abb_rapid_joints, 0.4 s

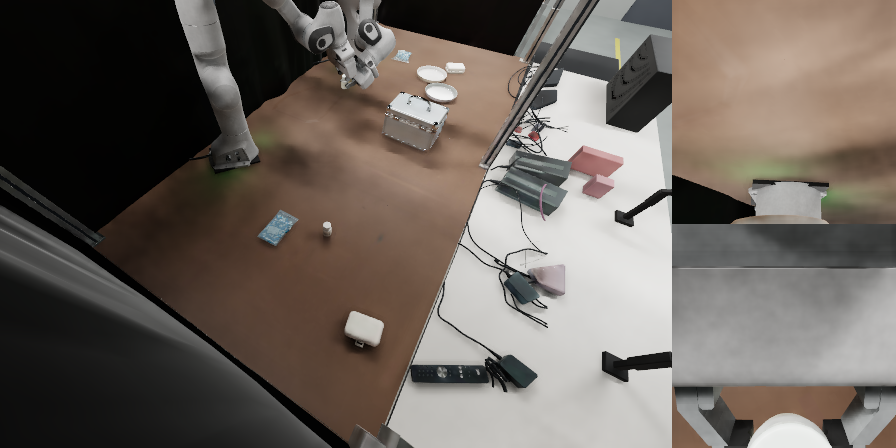R joints 4 2 4 -138 -2 156 48, 251 -49 231, 13 24 -96, 88 -48 0, 53. L joints -7 22 0 -121 -89 132 -2, 256 -38 189, -41 -74 -53, 88 -48 0, 32. Camera 865 -1144 872, -28 48 -83, 85 52 2
T_ROB_R: MoveAbsJ [4.0,2.4,4.1,-138.0,-1.6,156.1,47.7], vmax, fine, tool0;
T_ROB_R: g_MoveTo 52.9;
T_ROB_L: MoveAbsJ [-6.9,21.5,-0.3,-120.6,-89.0,131.9,-1.6], vmax, fine, tool0;
T_ROB_L: g_MoveTo 31.6;

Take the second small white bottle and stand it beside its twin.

T_ROB_R: MoveAbsJ [3.9,4.5,4.1,-137.0,-1.5,157.2,47.4], vmax, fine, tool0;
T_ROB_R: g_MoveTo 46.3;
T_ROB_L: g_MoveTo 26.4;
